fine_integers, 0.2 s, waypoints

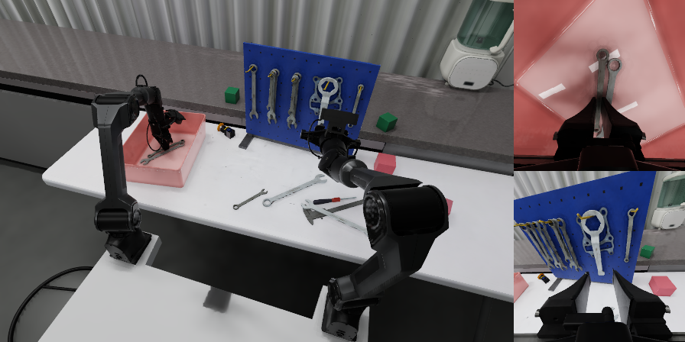R 407 -162 245, 96 16 -25, 14 -99 -9, 36. L 401 427 23, -1 -4 -100, -54 -84 4, 8. Camera -303 -180 765, 66 22 -72, 32 -95 0
40731,-16217,24501,-23633,-849,-18219,3624,40150,42704,2311,29763,-8731,-49,824

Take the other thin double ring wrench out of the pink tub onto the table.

32187,-25383,20501,-28010,-819,-11788,3668,39832,40491,7311,29857,-8806,3,0
